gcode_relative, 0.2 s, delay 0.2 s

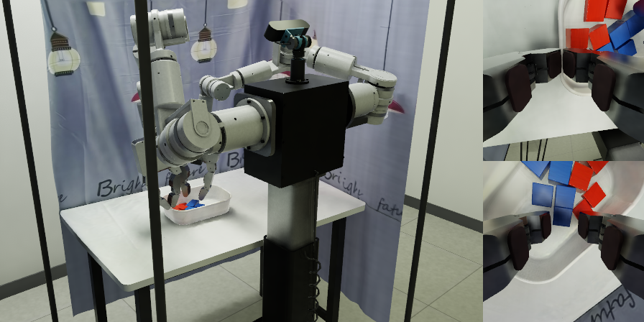R 473 66 59, 8 13 -99, 79 60 14, 52. L 436 205 63, -10 -12 -99, -13 -98 14, 17. Camera -1034 1085 863, 72 -60 -34, -64 -77 0

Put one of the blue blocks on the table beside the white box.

T1 G91 G1 X-1.3 Y0.2 Z-4.1 A0.0 B0.1 C-0.1 S56.3
T2 G91 G1 X0.0 Y0.0 Z0.0 A0.0 B0.0 C0.0 S16.3
